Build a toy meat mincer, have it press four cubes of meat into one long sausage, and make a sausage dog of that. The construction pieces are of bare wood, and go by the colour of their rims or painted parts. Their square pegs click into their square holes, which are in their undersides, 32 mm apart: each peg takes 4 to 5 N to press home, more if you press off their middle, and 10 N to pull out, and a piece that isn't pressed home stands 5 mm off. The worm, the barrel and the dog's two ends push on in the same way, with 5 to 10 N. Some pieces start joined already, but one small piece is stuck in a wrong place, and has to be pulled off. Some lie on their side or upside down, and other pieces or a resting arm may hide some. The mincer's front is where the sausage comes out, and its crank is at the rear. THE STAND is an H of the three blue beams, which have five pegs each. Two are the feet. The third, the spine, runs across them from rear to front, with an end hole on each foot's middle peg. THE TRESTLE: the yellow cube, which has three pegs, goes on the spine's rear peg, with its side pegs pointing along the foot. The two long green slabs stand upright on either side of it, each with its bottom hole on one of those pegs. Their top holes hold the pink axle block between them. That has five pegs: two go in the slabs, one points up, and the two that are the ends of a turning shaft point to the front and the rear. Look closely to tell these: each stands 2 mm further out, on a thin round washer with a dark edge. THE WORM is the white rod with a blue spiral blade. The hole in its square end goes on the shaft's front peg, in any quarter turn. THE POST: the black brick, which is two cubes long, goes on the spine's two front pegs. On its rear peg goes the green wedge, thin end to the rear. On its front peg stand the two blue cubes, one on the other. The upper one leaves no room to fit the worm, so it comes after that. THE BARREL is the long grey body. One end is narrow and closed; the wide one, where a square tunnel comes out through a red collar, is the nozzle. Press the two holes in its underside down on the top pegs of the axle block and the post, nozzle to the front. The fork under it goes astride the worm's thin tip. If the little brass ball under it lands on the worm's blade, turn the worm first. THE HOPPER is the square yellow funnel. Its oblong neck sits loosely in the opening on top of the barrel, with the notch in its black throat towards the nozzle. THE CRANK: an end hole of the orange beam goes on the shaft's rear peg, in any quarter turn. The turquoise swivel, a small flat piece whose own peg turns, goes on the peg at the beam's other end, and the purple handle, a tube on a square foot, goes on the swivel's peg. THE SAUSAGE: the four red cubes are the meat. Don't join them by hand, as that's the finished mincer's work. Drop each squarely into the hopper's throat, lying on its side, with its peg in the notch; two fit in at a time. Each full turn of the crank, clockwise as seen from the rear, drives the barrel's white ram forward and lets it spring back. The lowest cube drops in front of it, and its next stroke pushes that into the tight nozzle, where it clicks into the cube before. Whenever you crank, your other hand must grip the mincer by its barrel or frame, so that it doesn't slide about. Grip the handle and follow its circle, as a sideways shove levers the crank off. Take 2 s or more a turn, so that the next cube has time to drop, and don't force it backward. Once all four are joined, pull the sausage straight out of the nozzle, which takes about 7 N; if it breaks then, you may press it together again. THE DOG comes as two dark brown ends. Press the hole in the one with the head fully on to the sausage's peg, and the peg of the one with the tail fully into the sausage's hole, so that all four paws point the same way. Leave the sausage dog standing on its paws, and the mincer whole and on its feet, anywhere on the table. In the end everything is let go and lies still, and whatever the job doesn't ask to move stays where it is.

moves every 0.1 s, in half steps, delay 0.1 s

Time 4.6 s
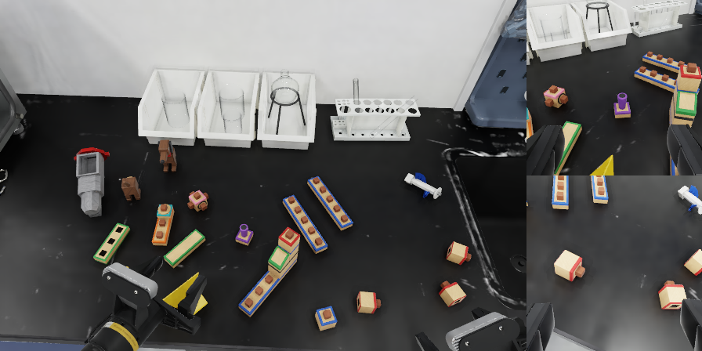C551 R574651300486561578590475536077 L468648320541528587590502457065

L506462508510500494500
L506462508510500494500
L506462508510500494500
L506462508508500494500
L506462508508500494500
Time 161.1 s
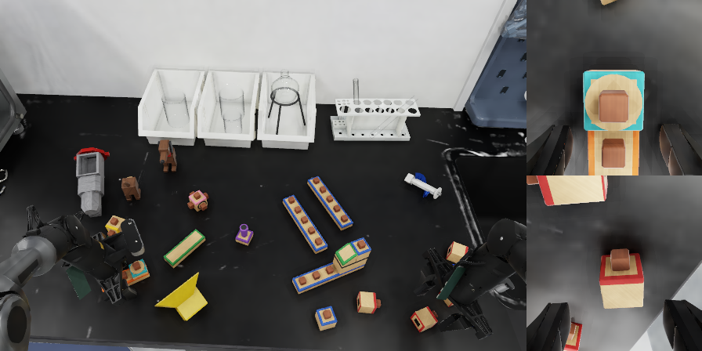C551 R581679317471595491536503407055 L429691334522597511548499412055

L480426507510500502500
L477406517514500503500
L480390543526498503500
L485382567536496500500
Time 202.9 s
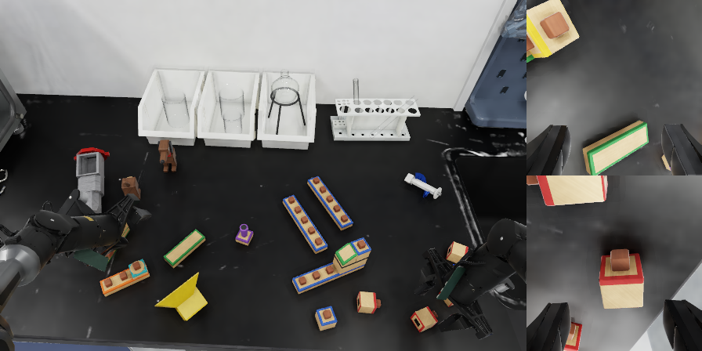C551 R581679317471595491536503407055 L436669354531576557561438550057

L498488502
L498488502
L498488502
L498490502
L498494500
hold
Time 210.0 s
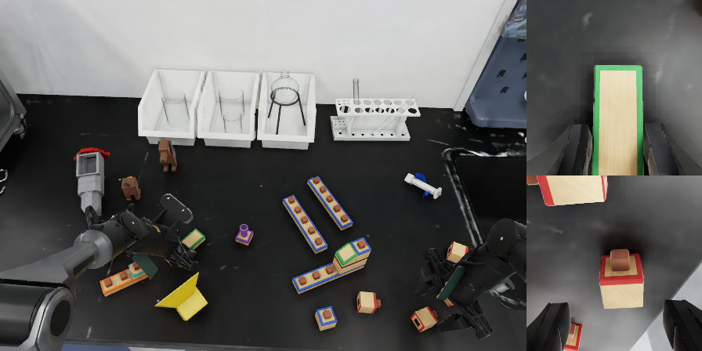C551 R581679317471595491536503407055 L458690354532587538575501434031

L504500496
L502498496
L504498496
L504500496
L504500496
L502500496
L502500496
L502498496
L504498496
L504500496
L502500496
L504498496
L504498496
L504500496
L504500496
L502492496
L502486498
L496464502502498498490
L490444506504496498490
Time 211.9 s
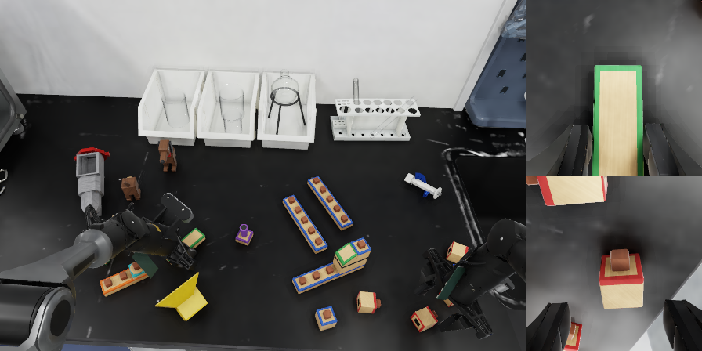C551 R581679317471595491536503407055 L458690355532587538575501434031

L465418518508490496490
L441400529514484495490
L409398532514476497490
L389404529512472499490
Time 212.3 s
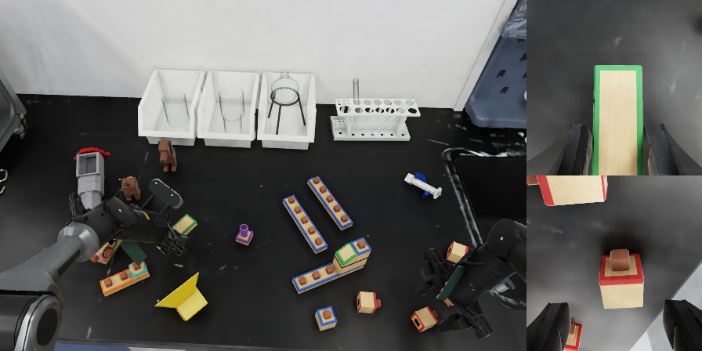C551 R581679317471595491536503407055 L450677360530584545579504439031

L391428515506472500490
L400446503502474498490
L410458496500476498490
L436466495500482498490
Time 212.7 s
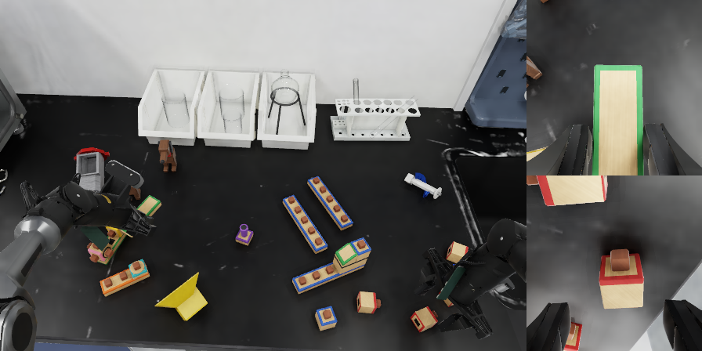C551 R581679317471595491536503407055 L433670362523583550588504452031

L439478489498482498490
L443486485496484498490
L443490483496484498490
L449488484496484498490
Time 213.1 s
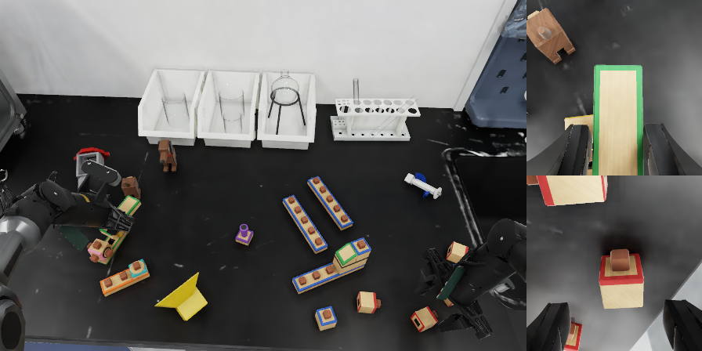C551 R581679317471595491536503407055 L424669360520585549591503459031

L463488488498488498490
L473492489500490498490
L480498491500492498490
L484502491498494498490
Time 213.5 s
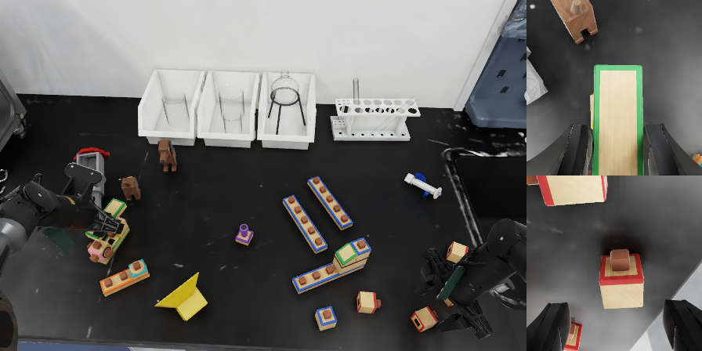C551 R581679317471595491536503407055 L418669359517586548593502464031

L485504489498494498490
L487508489498494498490
L487510489496494498490
L491512488
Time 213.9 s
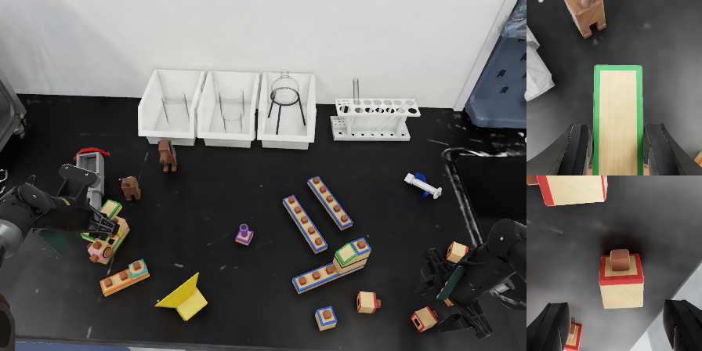C551 R581679317471595491536503407055 L416670358517586548594501465031

L494514490
L496512492
L496510494
L496506496
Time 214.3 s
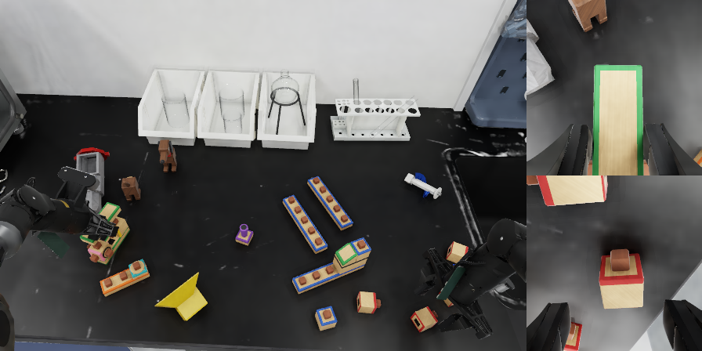C551 R581679317471595491536503407055 L416671357517587547594501466031

L496504496
L496504494
L496504494
L496504494
L498504496
L498504496
L498502496
hold
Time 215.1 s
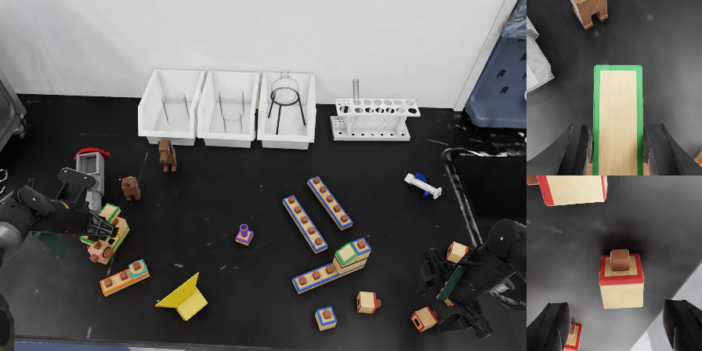C551 R581679317471595491536503407055 L416672357516587547594501466031

hold
L500504496
L500508496498496498490
L502512496
L502516498496496498490
L502518498
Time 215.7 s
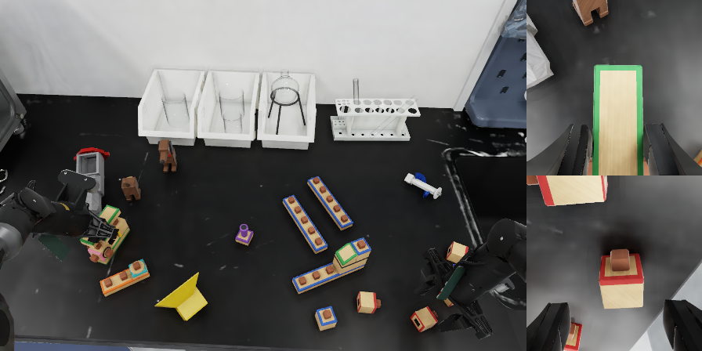C551 R581679317471595491536503407055 L415673357516587547594500467031

L504518498
L504518498
L504514498
L504512498
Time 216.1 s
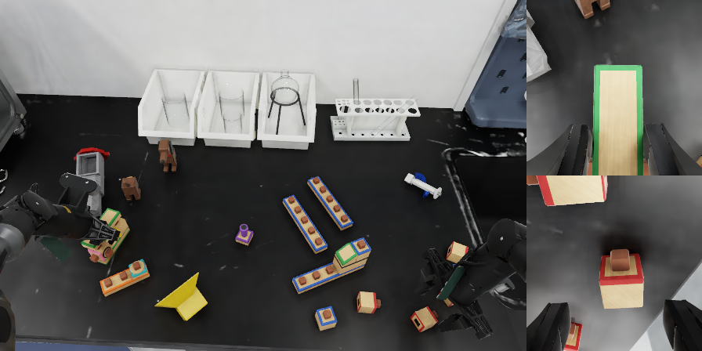C551 R581679317471595491536503407055 L415675356516588546595500468031

L506506500
L506506500
L506506498
L506504498
L506504498
L506506498
L506506498
L506504498
L506506498
L506506498
L506504498
L506504498
L506506498
L504504498
L502504496
L504504496500502498490
L506504496
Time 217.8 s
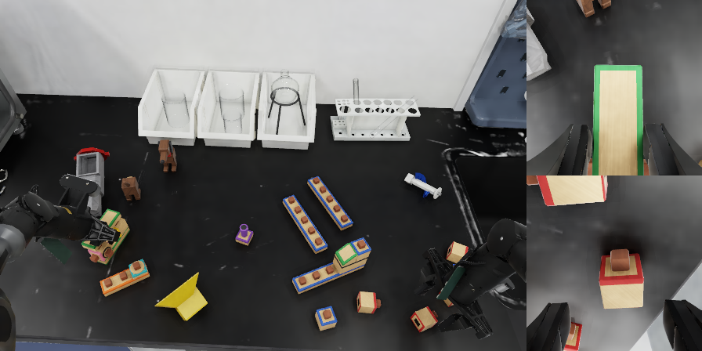C551 R581679317471595491536503407055 L415676356516587546595500469031

L510506496
L512506495
L512506495
L514506495
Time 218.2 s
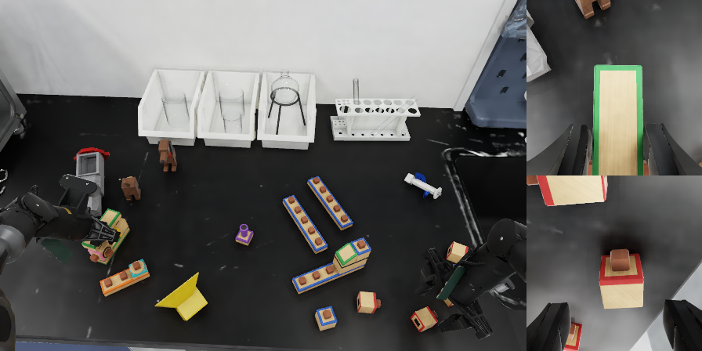C551 R581679317471595491536503407055 L415676357516587547595500468031

L512506495
L510508494
L510508494
L510508494
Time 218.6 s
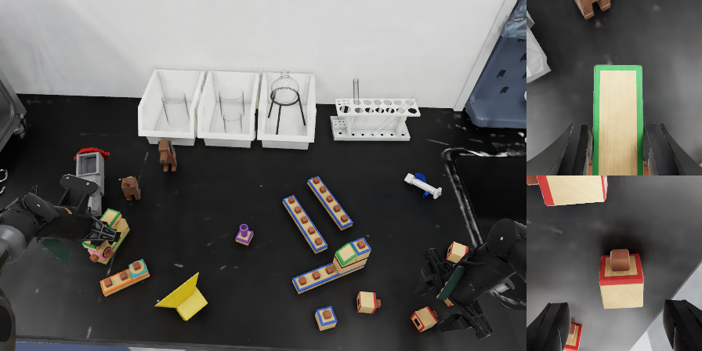C551 R581679317471595491536503407055 L415676357516587547595500468031

L510508494
L510508494
L510508494
L510508494
L508506494
L508506496
L508506496
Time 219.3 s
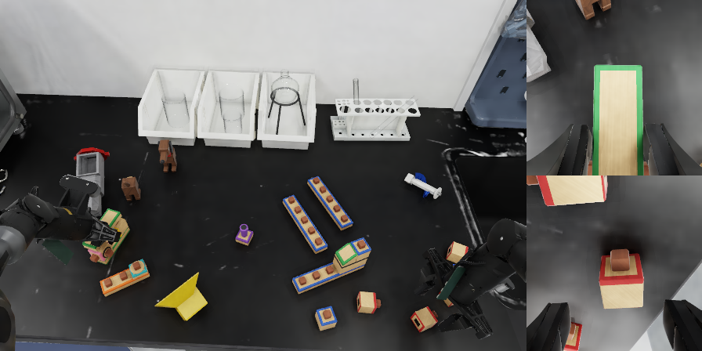C551 R581679317471595491536503407055 L416676357516587547595500469031

L508506496
L508506496
L508506496
L508506496
L508506496
L506504496
L506504496
L506506496
L506506496
L506504496
L506504496
L506506496
L506506496
L504504496
L502502496
L504500496
L506500494
L512502491
L516502491
L512502497496500498490
L504502504496496498490
L494500506
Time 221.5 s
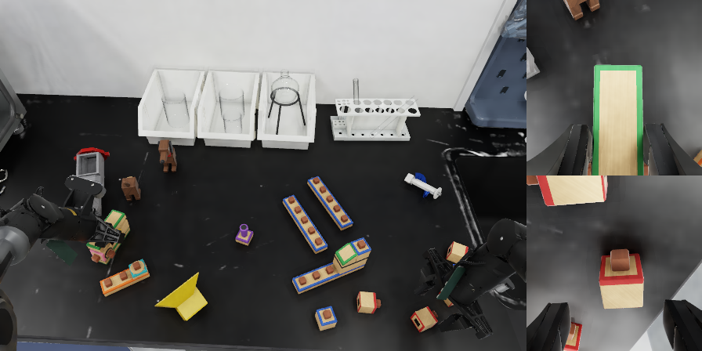C551 R581679317471595491536503407055 L418676356517587546595499468031

L486498511498498500490
L482498507
L480498503500502502490
L480496499
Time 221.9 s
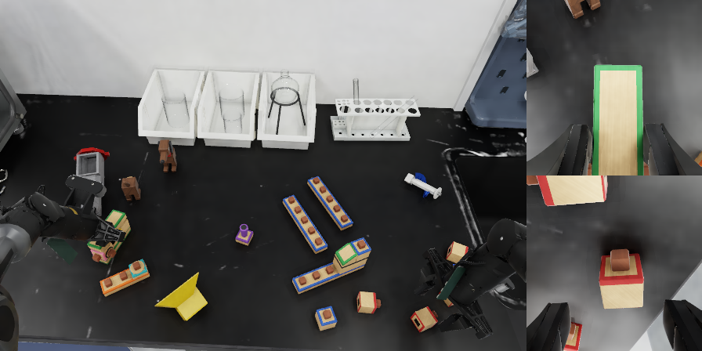C551 R581679317471595491536503407055 L418676356517588545595498468031

L482496495
L486494493
L490494490500496500490
L496492492500494500490
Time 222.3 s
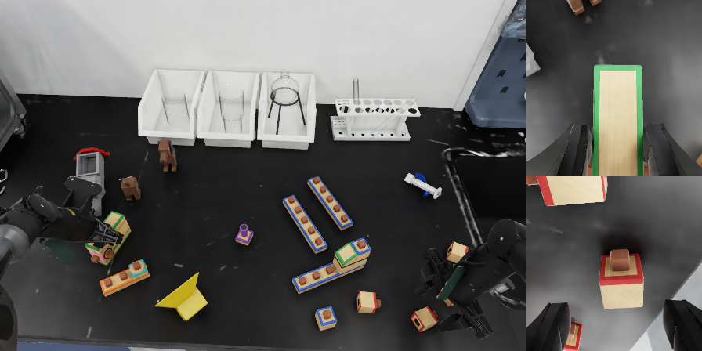C551 R581679317471595491536503407055 L417677356517588545594499466031

L498492492500494500490
L500492498
L500492502502498500490
L498494506502500500490
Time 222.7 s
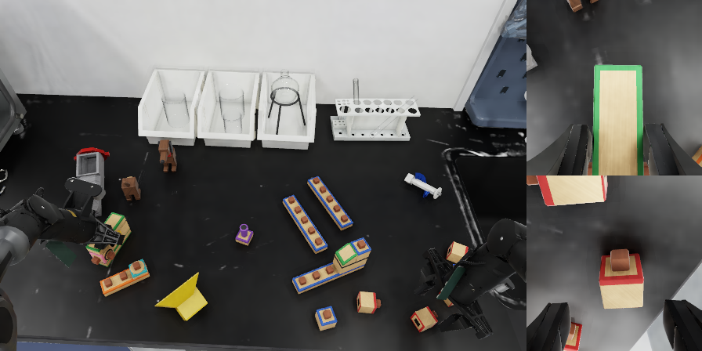C551 R581679317471595491536503407055 L418677355517588545595498468031

L496492510502502502490
L494492510
L491492512
L488492511502498500490
L486492507
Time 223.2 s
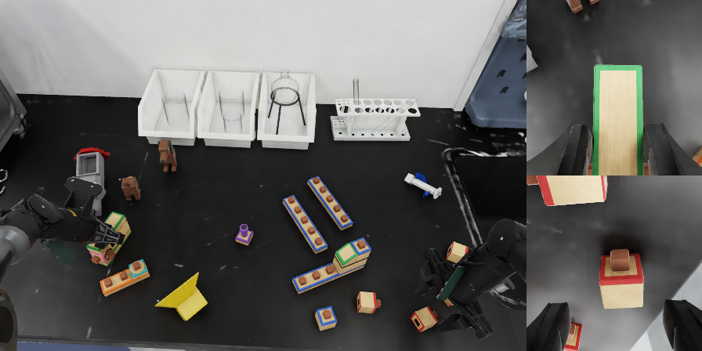C551 R581679317471595491536503407055 L418677356517588545595498468031

L486492503
L486494501
L488492501
L490492498
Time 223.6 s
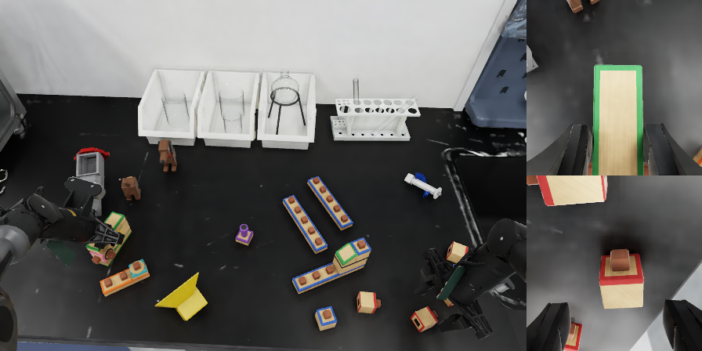C551 R581679317471595491536503407055 L417677356517588545594499467031

L492492498502500500490
L494492498
L494492500
L496492502502496500490
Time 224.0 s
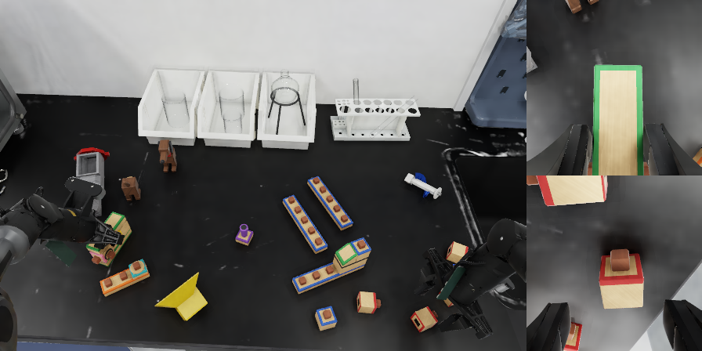C551 R581679317471595491536503407055 L417677355517588545594498467031

L494494502
L490494502
L492494502
L492494502
L492494502
L492494502
L492494502
L492494502
L494494502
L494494502
L494494502
L494494502
L494494502
L494494502
L494494502
L496496502
L496496502
L498496502
L498496502
L496496502
L496496502
L498496502
L498496502
L498496502
L498496502
L498500500498498500490
L498504498
L500512492496502500490
L501518488494504502490
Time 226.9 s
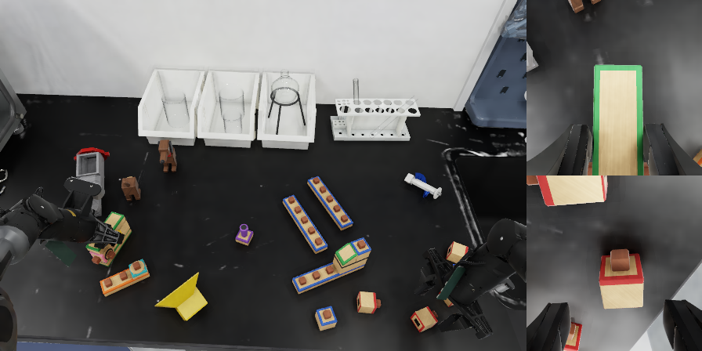C551 R581679317471595491536503407055 L417677356517588545595498469031

L501526484492504502490
L503532482490506500490
L503538478488506501490
L507544474484508501490
L507550470482508501490
L508556466480508499490
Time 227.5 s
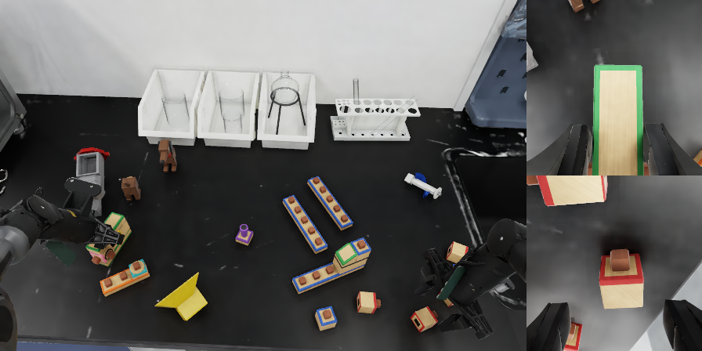C551 R581679317471595491536503407055 L417677355517588545595498468031

L508562462480508499490
L510568457478510499490
L512574453474510499490
L514580449472510497490
L514580449472510497490
L512576449474512497490
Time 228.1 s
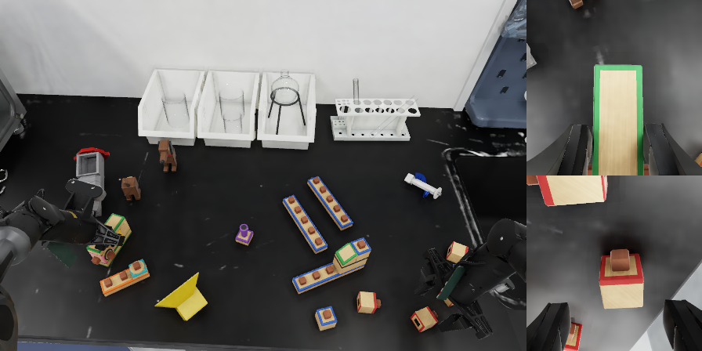C551 R581679317471595491536503407055 L417678355516588545595499468031

L512572453476510499490
L510566457478508499490
L508556466480506499490
L507546472484506499490
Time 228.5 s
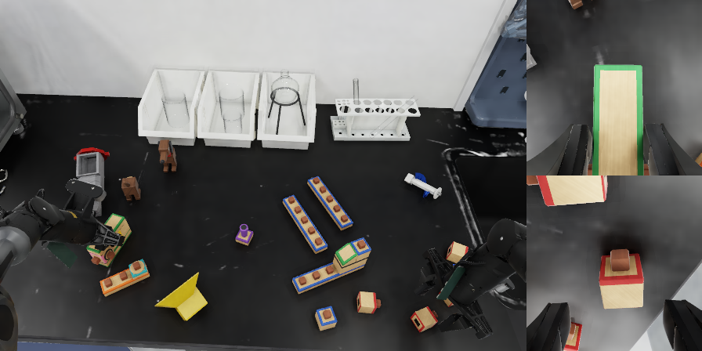C551 R581679317471595491536503407055 L417678355517588545595499468031

L505536478488506499490
L503526486492504498490
L502516492496504500490
L500506498500502500490
L500502502502500500490
L498498504
L498498504
L498498504
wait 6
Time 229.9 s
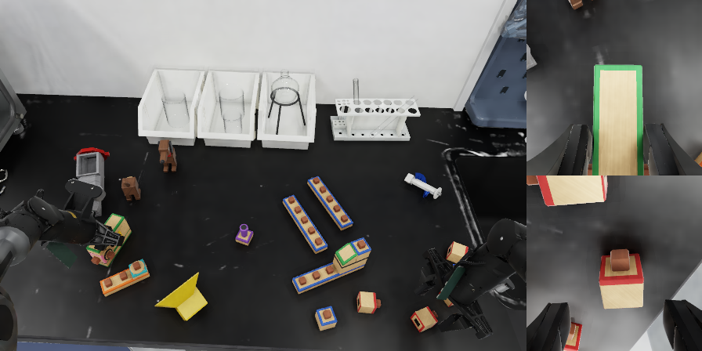C551 R581679317471595491536503407055 L417678355517588545595498468031

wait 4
L502494500
L502488500
L500466502504498498490
L500448502504496496490
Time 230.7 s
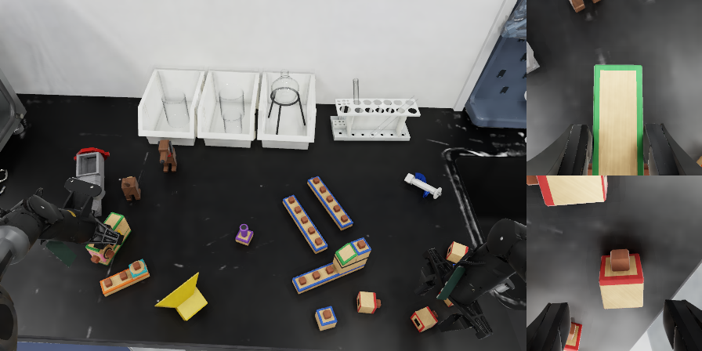C551 R581679317471595491536503407055 L417677356517588545594499467031

L496426506508488490490
L491408512511480485490
L485404515515470479490
L483406515517464473490
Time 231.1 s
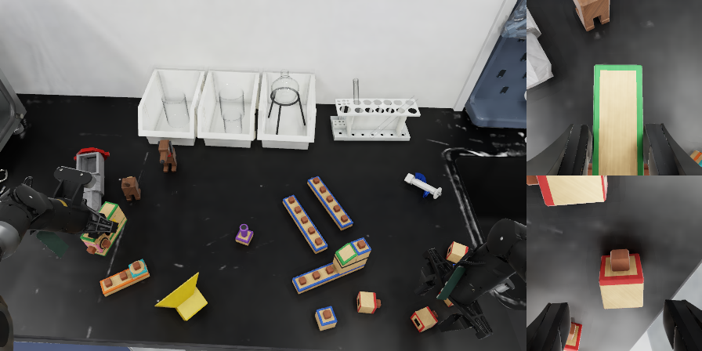C551 R581679317471595491536503407055 L415667358518585550597494475031

L485414513517462469490
L486420511514462465490
L488428509512462463490
L490434504510462461490
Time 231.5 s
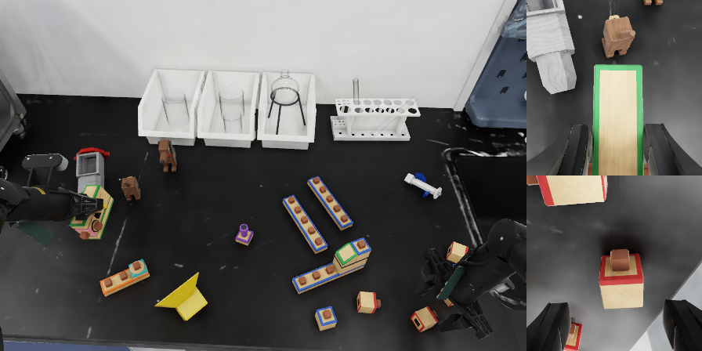C551 R581679317471595491536503407055 L411656360519579558598479496031

L494442500508464460490
L494446498506466460490
L496454496504466458490
L498458494502466458490
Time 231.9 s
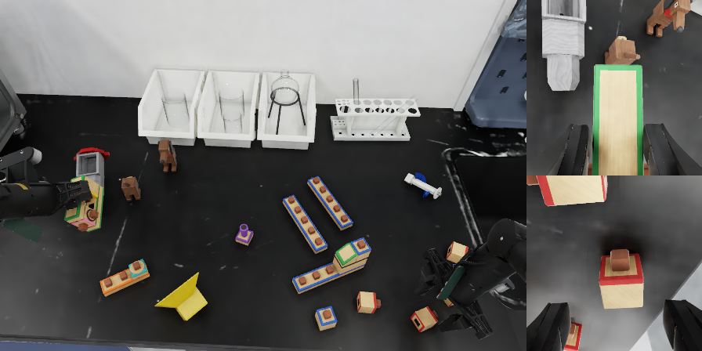C551 R581679317471595491536503407055 L409651360522575563591461515031

L500464492502468456490
L500470490500468456490
L501476488498468456490
L503482486496468454490
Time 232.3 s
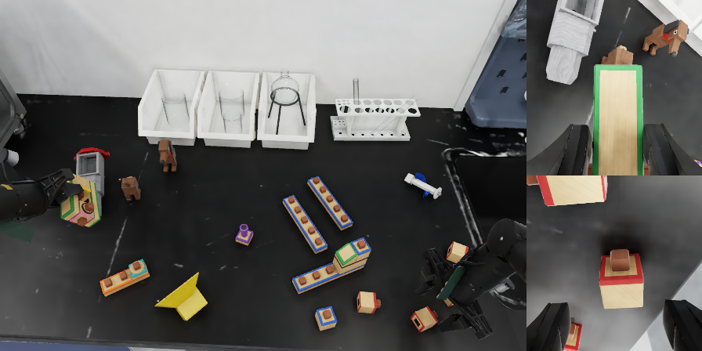C551 R581679317471595491536503407055 L406648359525571566577444531031

L507486484496470452490
L507488484496470452490
L507490484494472452490
L509490484494472452490
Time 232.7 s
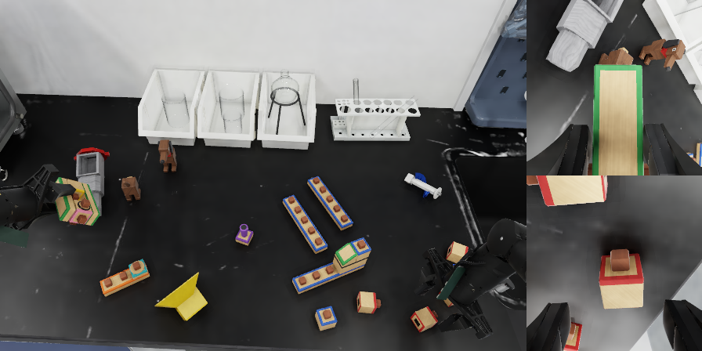C551 R581679317471595491536503407055 L405648357528568568556431546031

L509490482494472450490
L511490481494472450490
L511488483494472450490
L513488483496474450490
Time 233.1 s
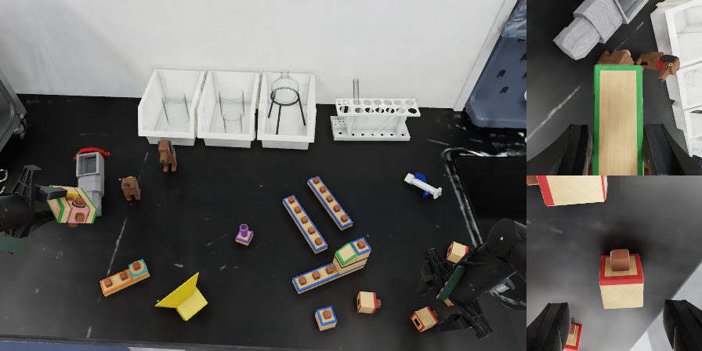C551 R581679317471595491536503407055 L403648355530565570531424558031

L515490483496474448490
L515490483494476448490
L515492483493476446490
L517492483493476446490
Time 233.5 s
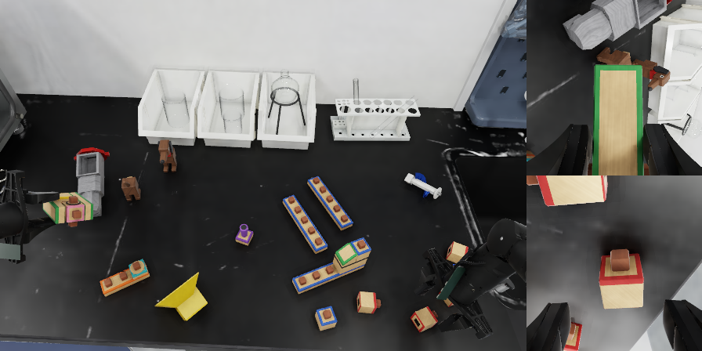C551 R581679317471595491536503407055 L401649352532562572504423564031

L519496483493478446490
L521496485494480450490
L523494489496486458490
L523494489496488460490
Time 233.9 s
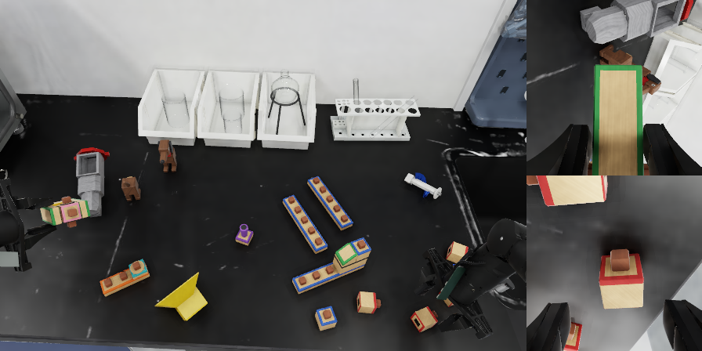C551 R581679317471595491536503407055 L400651350534559574480428567031

L523496489496490460490
L525494489496492464490
L526494491498496468490
L528494493499498470490
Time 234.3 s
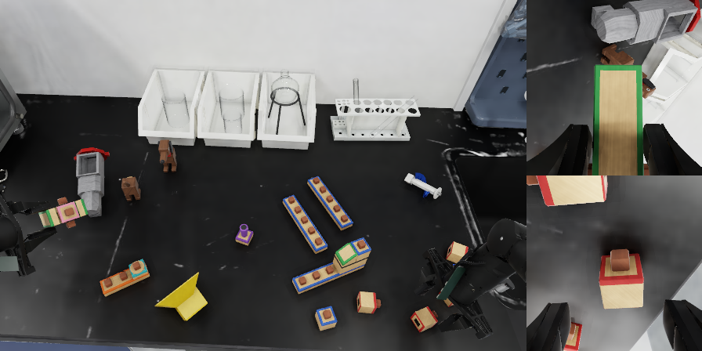C551 R581679317471595491536503407055 L399652349535557574467433567031

L528492495501500476490
L528492497501502478490
L528490499503504482490
L526490499503504482490
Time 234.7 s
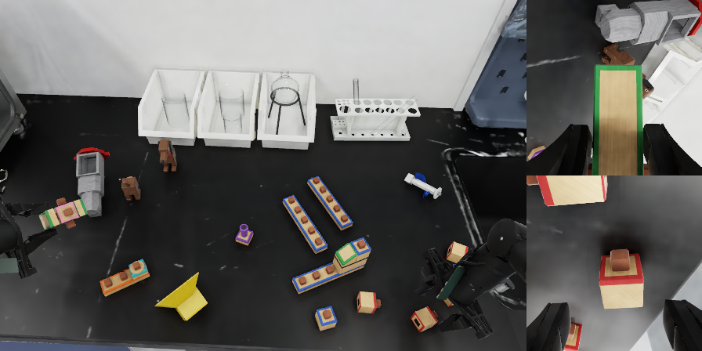C551 R581679317471595491536503407055 L399652349535557575464435567031

L528490499503504482490
L528490497503504484490
L528490497503504484490
L528490497503504484490
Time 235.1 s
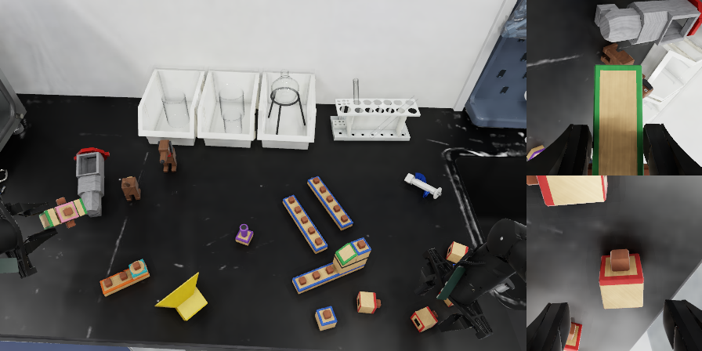C551 R581679317471595491536503407055 L399652349535557575463435567031

L526490499503504484490
L526488499503504484490
L526488499503504484490
L526488499503504484490
L526488499503504484490
L526488499503504484490
L522492499501504486490
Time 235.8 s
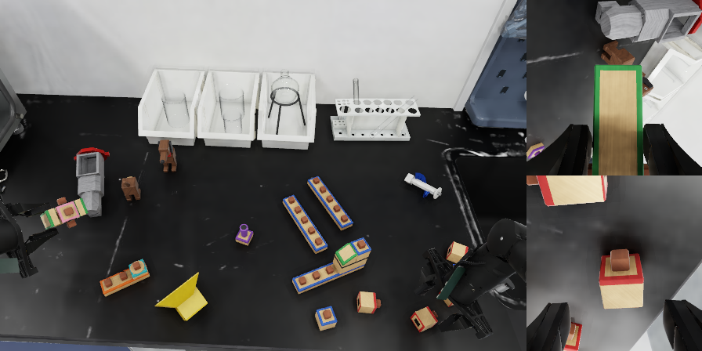C551 R581679317471595491536503407055 L401651349537555575462436566031

L516494497502502490490
L510498498
L508500500
L506498500
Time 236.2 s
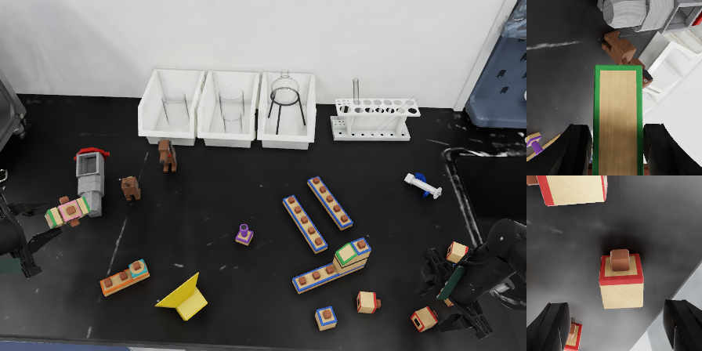C551 R581679317471595491536503407055 L402651349539553575460437566031

L504496500
L504498500
L504498500
L504498500
L504498500
L504498500
L504498500
L504498498
hold
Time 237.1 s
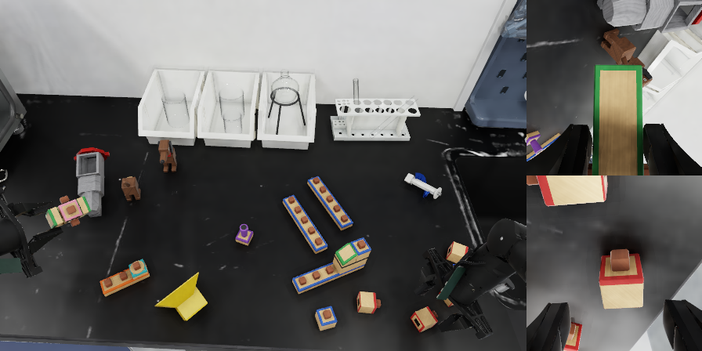C551 R581679317471595491536503407055 L402651349540553575459437566031

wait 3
L500502498498500498490
L500504496498498496490
L500510492493492484490
L500518490491488474490
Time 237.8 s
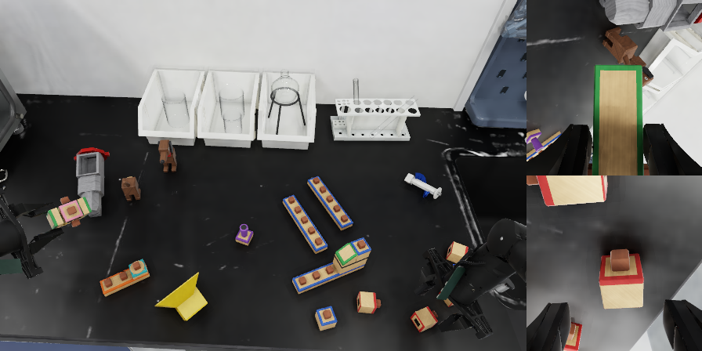C551 R581679317471595491536503407055 L403652348541553575457439566031

L499526488486482467490
L499532486484480461490
L499540484482480457490
L501544484480480455490
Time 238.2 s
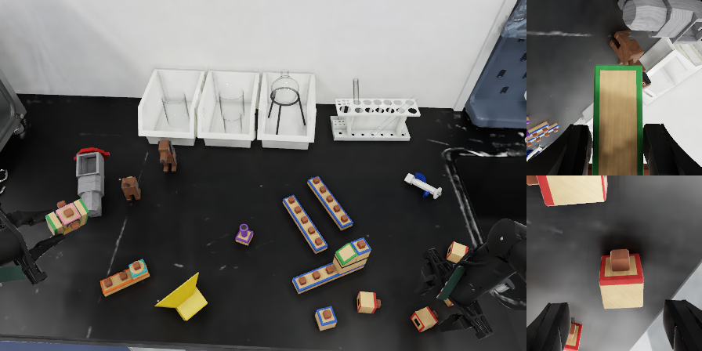C551 R581679317471595491536503407055 L402655346542550576440453564031

L503548486480482455490
L505548486480482453490
L507550484480484453490
L509550484480484453490
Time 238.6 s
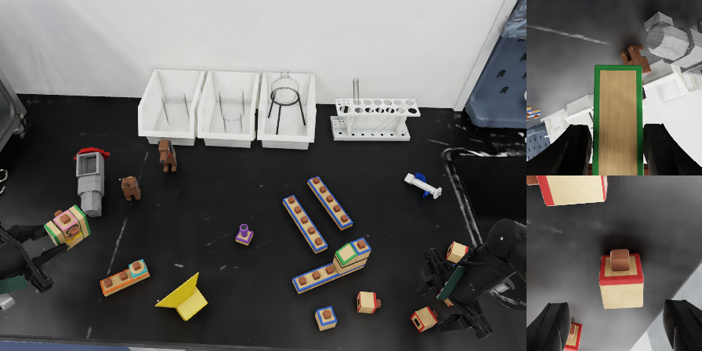C551 R581679317471595491536503407055 L401662343543548576424475560031

L511548485482488459490
L513544487486490465490
L514538489489494471490
L514532491491498478490
